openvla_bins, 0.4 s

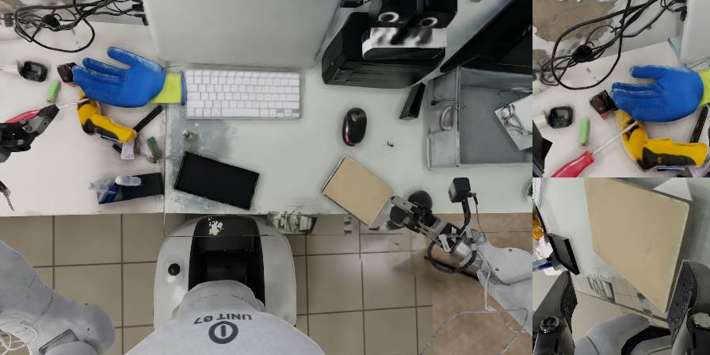R 312 65 708, -68 -51 53, 37 38 85, 70. L -402 -138 461, 23 -91 33, 95 29 14, 120. Camera 724, 13 -3 -99

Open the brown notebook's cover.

134 130 132 131 114 135 148 128 128 128 128 128 128 255
